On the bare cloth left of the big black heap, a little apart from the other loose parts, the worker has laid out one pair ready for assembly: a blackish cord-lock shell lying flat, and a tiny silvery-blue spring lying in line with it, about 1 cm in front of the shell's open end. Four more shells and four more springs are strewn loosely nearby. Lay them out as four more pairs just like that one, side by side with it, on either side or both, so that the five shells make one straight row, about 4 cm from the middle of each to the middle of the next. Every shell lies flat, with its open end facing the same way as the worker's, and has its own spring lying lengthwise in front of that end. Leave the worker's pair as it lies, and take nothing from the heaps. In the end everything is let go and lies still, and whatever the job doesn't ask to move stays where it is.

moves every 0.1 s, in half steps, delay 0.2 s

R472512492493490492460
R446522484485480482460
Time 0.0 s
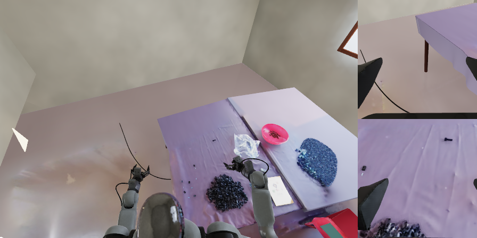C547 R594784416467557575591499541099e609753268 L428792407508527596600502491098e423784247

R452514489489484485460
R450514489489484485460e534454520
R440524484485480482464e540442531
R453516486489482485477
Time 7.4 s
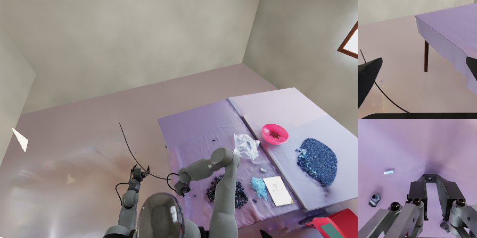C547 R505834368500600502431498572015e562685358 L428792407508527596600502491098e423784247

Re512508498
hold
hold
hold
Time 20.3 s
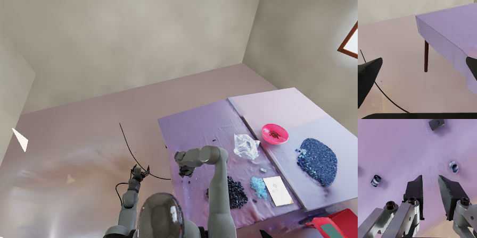C547 R506828393499600500448499414021e546679359 L428792407508527596600502491098e423784247

R501498489500492500500e513500500
R499498496e513504500
R497498499
hold
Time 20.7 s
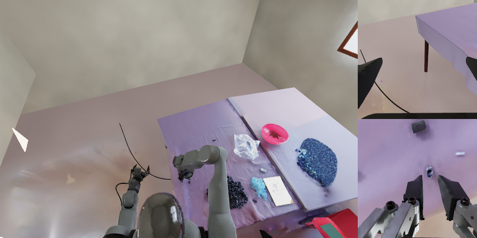C547 R504827385499600498466498406021e546676358 L428792407508527596600502491098e423784247

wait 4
R501510502500504500500
R502520506500506500500
R503526508
R503524508
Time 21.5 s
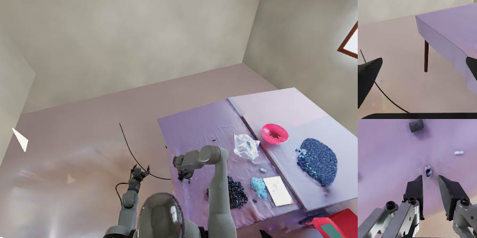C547 R504828385498600498464497407021e546678359 L428792407508527596600502491098e423784247

R503516508
R503506509e509514501
R504498511e513508500
R502494512
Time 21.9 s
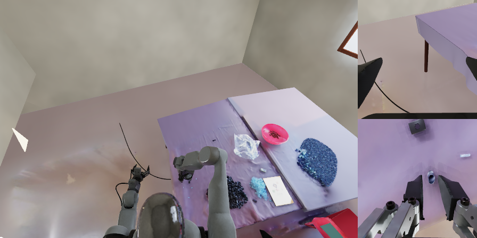C547 R504832386498600498464497407021e546681359 L428792407508527596600502491098e423784247

R503494514
R504492518
R506494519
R509496520
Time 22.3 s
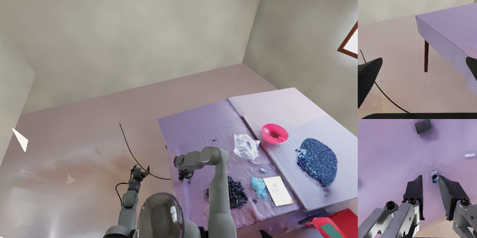C547 R504832387498600497464497407021e548682359 L428792407508527596600502491098e423784247

R508500518
R508500516
R506494511
R502488506
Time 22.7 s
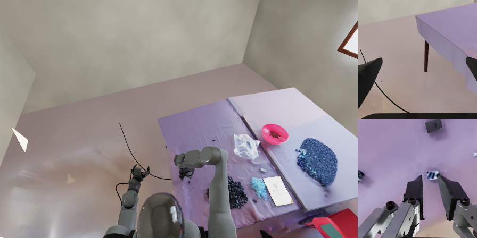C547 R505831390498600498463497407021e548682359 L428792407508527596600502491098e423784247

R495488497502502499508
R487492487502502499508
R488496489500500500506
R495498497
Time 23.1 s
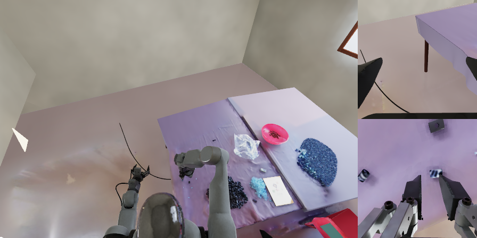C547 R506829391499600498463498407023e548681359 L428792407508527596600502491098e423784247

hold
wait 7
R501512497500490500500
R501522496500480500500
R502526493497484499500
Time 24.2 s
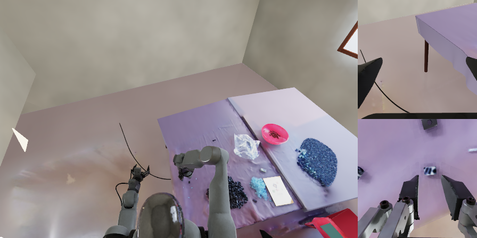C547 R504829389498600498463498407029e548680359 L428792407508527596600502491098e423784247

R502524493499490498500
R501516497e511520503
R503512495e518518503
R499508496499502503479
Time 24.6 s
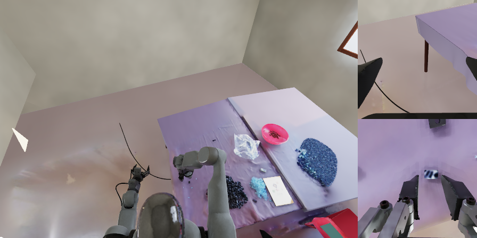C547 R504833389499600499474499403029e545683360 L428792407508527596600502491098e423784247

R499504498499502503479
R502502499500500500486
R501502497500500500494
R499490498498500501494
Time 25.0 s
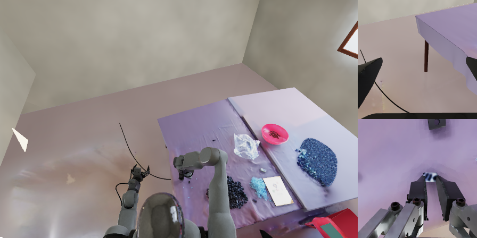C547 R505834389499600498474498404015e547684360 L428792407508527596600502491098e423784247

R499478498498500501494
R500480500
R501492497
R503500495
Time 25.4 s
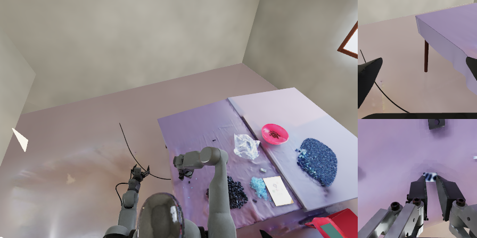C547 R504832389499600498474498403015e548683360 L428792407508527596600502491098e423784247

hold
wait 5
R498490507500492500490
R499482515500486500490
R497482547502460499490
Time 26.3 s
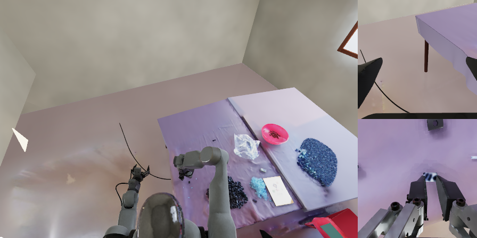C547 R505831389499600498474498404015e548682360 L428792407508527596600502491098e423784247

R495486575502434499490
R499490591504428499490e477524506
R502496594504430499490e492542507
R493514561501456502490
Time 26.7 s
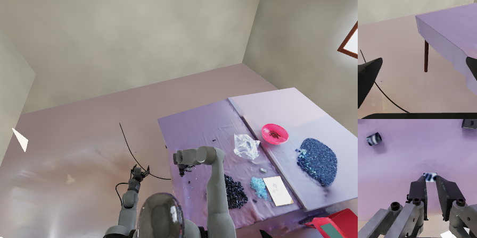C547 R505828398500600497511497401015e542681360 L428792407508527596600502491098e423784247

R494526538503478501490
R497530511500490500490e510544505
R503528503e524544503
R494518500
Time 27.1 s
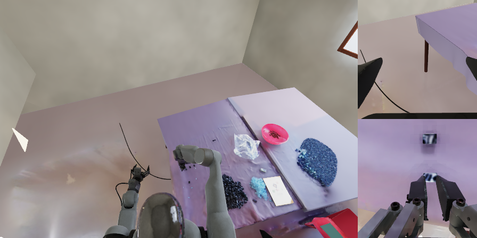C547 R505831410501600498540498408015e541688361 L428792407508527596600502491098e423784247

R494512500
R496506501
R499504503e511514501
R497502503e513512500
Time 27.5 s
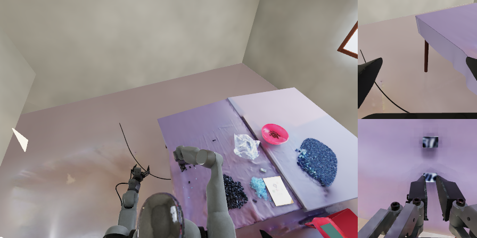C547 R505834410500600497540497408015e543693361 L428792407508527596600502491098e423784247

R496502499
hold
hold
hold
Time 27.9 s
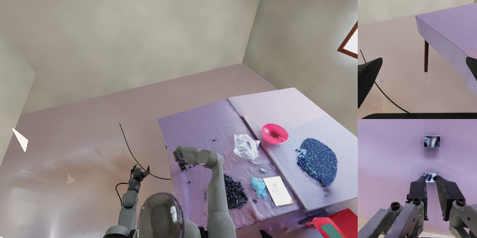C547 R505834410500600497540498408015e545695361 L428792407508527596600502491098e423784247

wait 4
R500498500500500500515
R500498500500500500515
R500488500500500500512
R500478500e529500499
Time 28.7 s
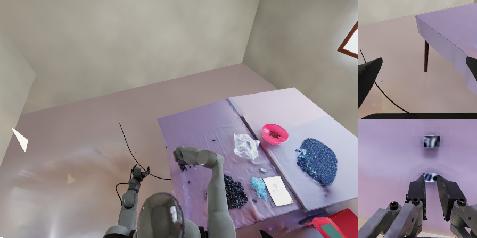C547 R505834410500600497540497409017e545695361 L428792407508527596600502491098e423784247

R506474492500506500500e543496496
R505476477499512503500
R528482438499528503500
R548482410499546503500
